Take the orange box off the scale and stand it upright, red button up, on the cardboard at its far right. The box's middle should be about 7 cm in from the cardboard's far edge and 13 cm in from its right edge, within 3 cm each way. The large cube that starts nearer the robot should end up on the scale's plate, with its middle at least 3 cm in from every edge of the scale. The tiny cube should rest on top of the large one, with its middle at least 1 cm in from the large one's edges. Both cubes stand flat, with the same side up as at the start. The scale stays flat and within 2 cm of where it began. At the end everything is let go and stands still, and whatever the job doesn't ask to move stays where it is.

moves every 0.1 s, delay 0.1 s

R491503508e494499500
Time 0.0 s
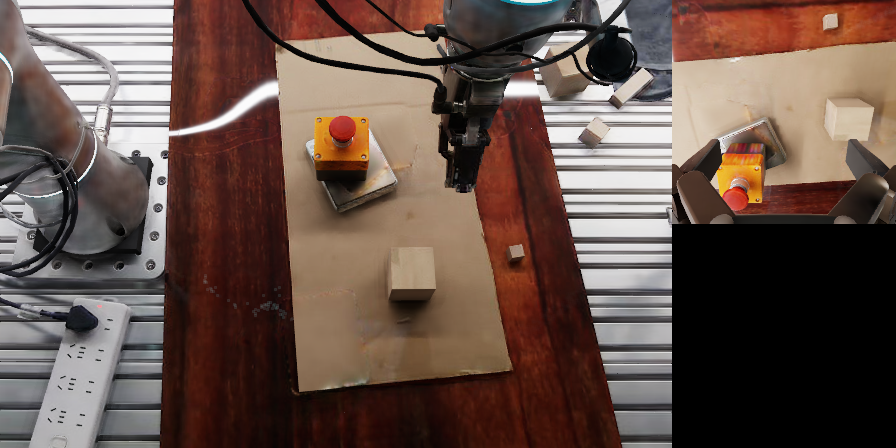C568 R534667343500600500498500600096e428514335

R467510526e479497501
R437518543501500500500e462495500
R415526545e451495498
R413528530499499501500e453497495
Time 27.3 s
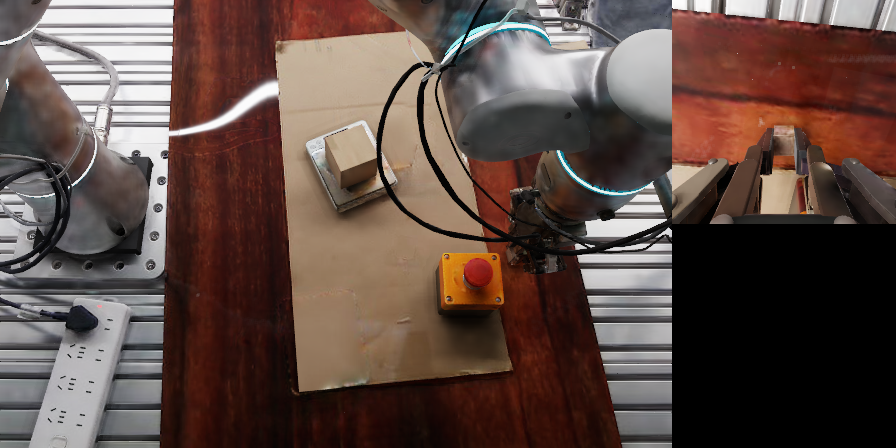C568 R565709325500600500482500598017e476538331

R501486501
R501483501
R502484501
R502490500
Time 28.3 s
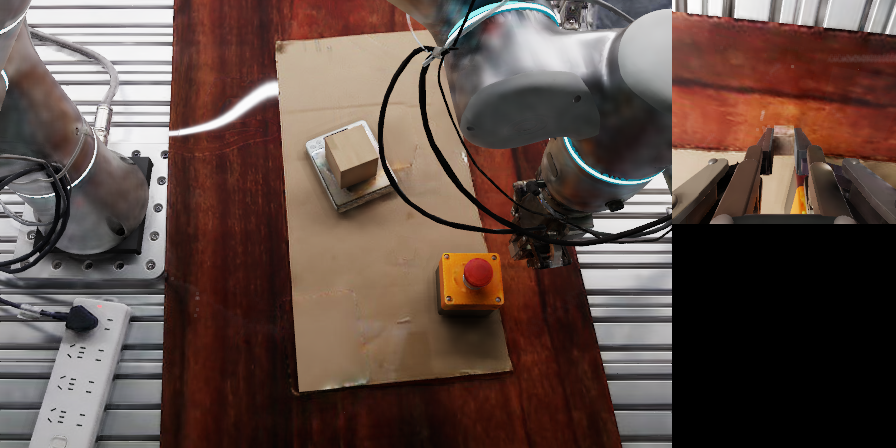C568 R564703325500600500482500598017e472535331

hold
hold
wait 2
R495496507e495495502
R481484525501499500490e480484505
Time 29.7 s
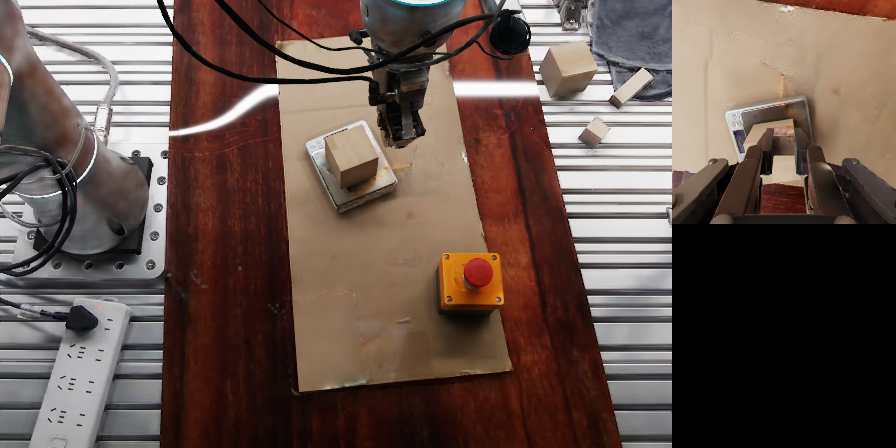C568 R514681358501600502476498597017e425514335

R476500499e479498499
R492501498
R498501499
hold
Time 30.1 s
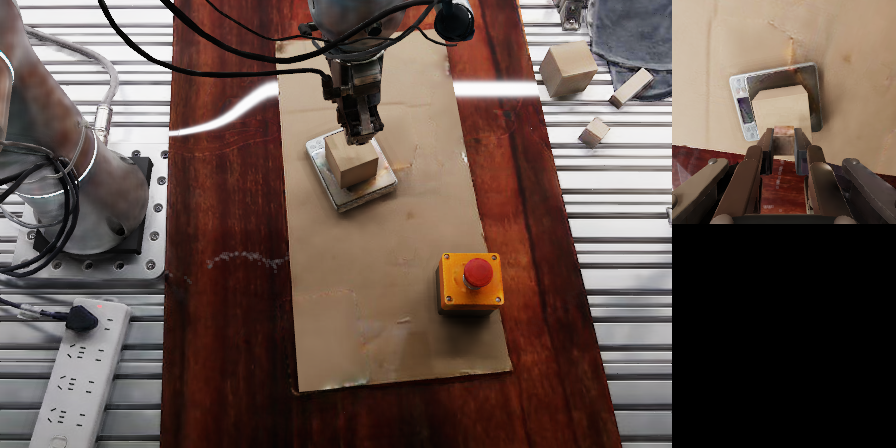C568 R505681358501600500474500596017e416512335

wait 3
R500506500
R500511500
R497515499
R496514499
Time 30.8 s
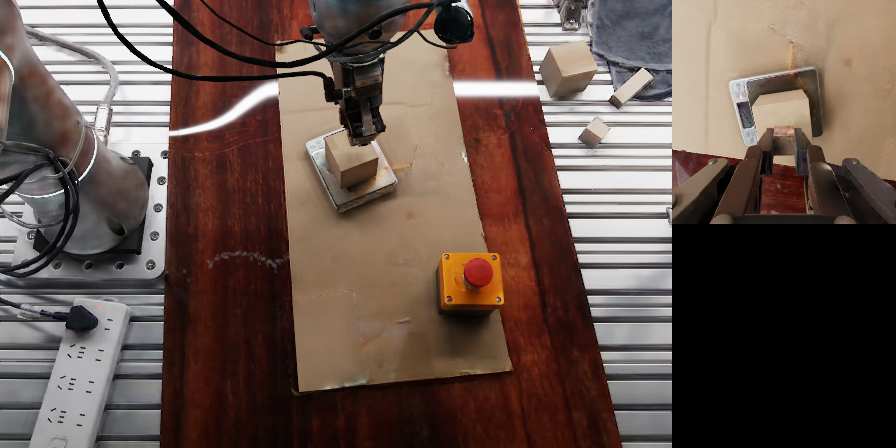C568 R506682358502600500474500596017e418512335

R496510499
R497508499
R498507499
R498506499500500501522
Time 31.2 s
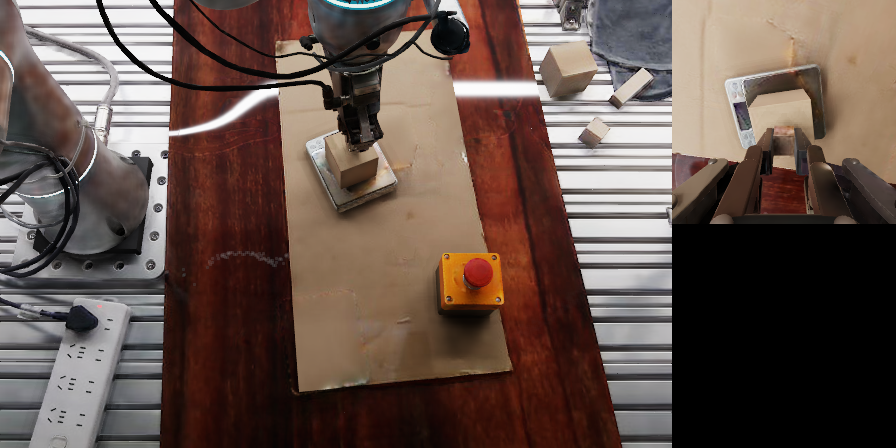C568 R505686358501600500474500596017e421513336

R498504499500500501522
R499502500500500501522
R500501500500500500512
R500498500
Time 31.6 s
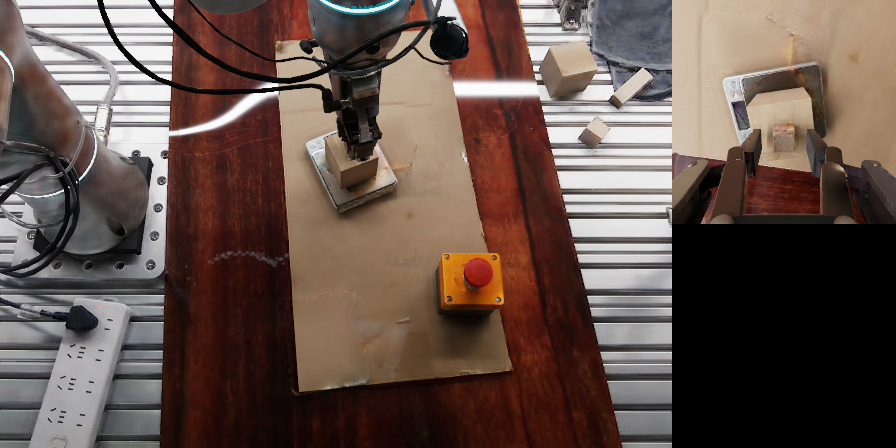C568 R505687358501600500474500597039e422513336

R500495500
R500489500500500500530
R502484501500500500530
R504482502500500499528
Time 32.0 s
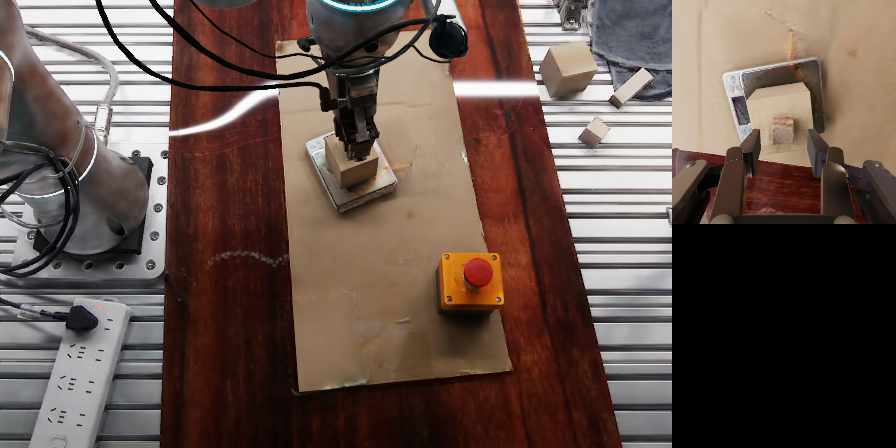C568 R504685357499600500474500597048e420513335

R506481503500500499514
R504487502
R505493502
R502498501
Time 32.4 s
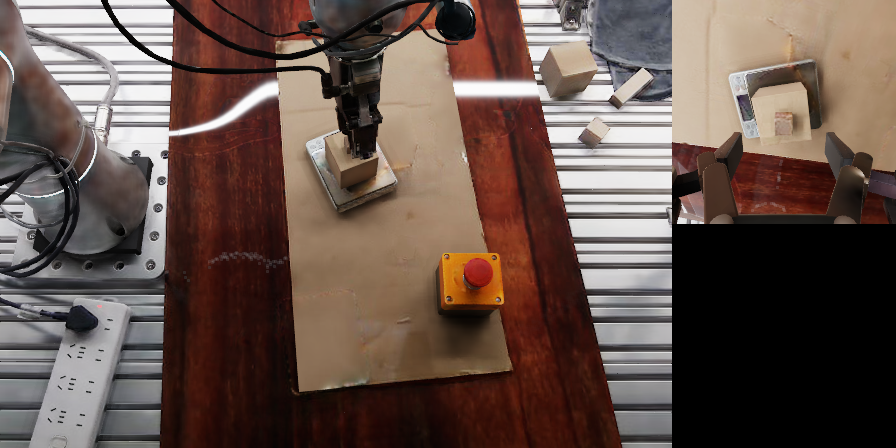C568 R505680358500600500474500597069e415512335

hold
hold
R502493503e493500499
R504477509e481500498
R507457517e467500496
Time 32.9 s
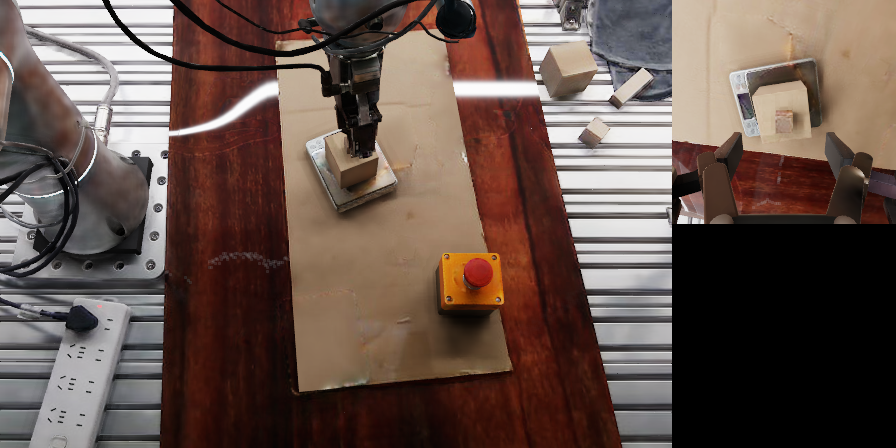C568 R504678358498600499475500597069e413512335

R510442524501499497500e459501494
R509441526501499496500e460503492
R508456519501500497500e472503493
R506477510e487502496
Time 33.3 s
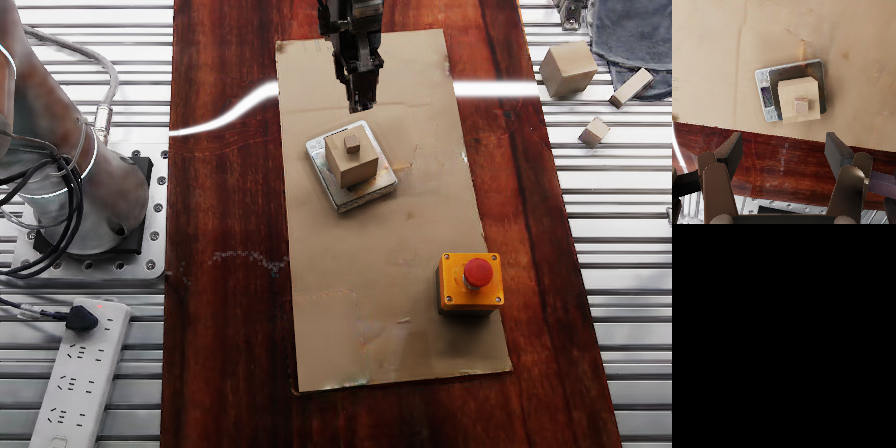C568 R504661365499600499474501597069e401513333

R504492503
R501499501
hold
hold
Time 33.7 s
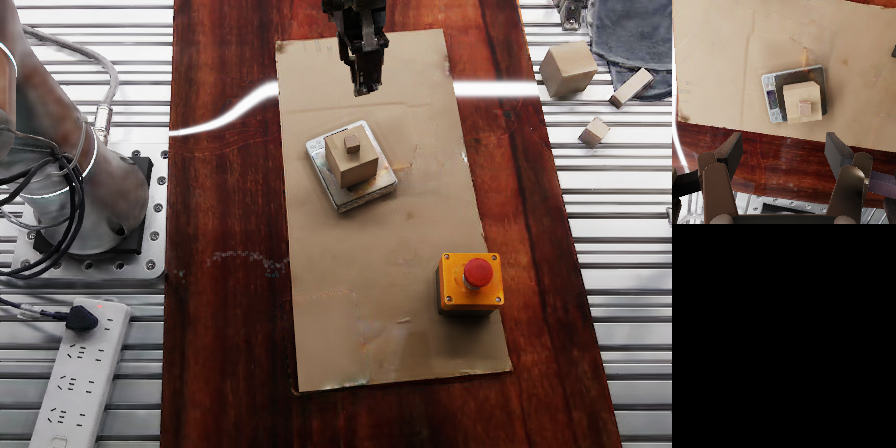C568 R505657367500600500474500597069e399513332

hold
hold
hold
hold
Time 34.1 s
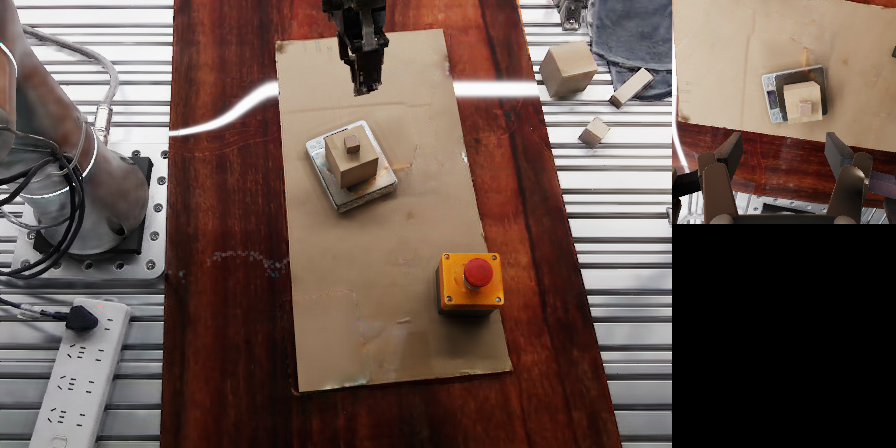C568 R505657367500600500474500597069e399513332

hold
hold
hold
hold
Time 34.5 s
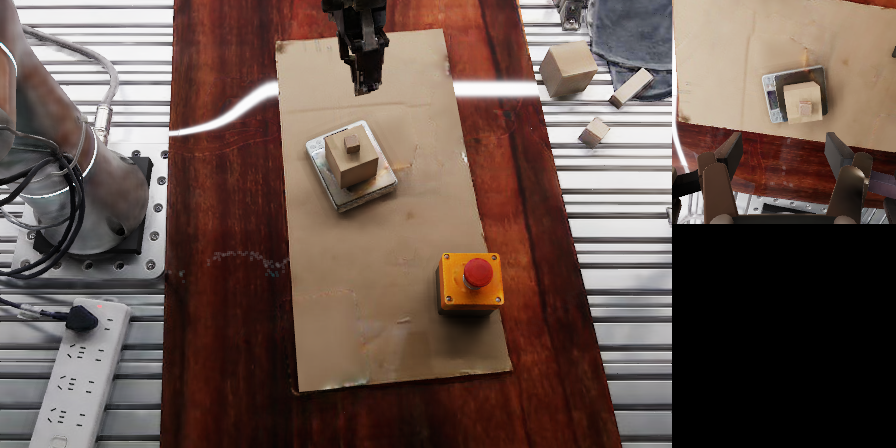C568 R505657367500600500474500597069e399513332

hold
hold
hold
hold
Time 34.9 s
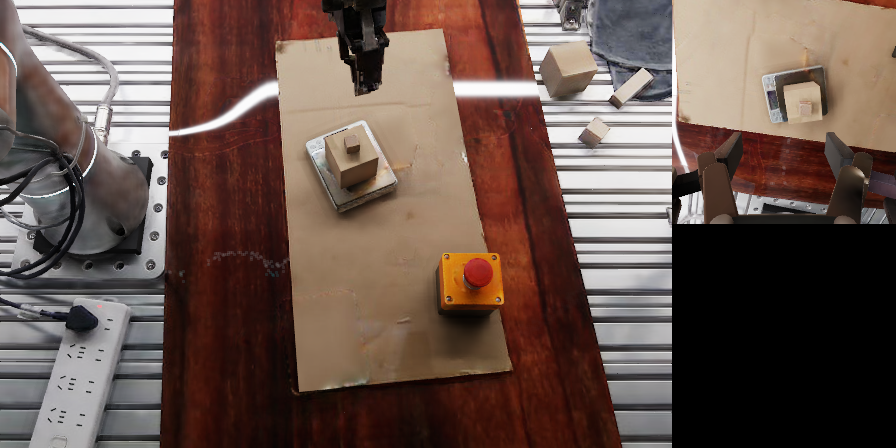C568 R505657367500600500474500597069e399513332

done
